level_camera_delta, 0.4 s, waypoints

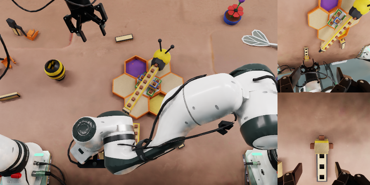R -162 964 122, -2 100 -2, -100 -2 -1, 70. L -169 682 474, 31 77 -56, 95 -30 12, 76. Camera 1042, -1 93 36, 100 2 0

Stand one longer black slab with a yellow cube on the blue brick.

R494501499501502498501 L500500500500500500501
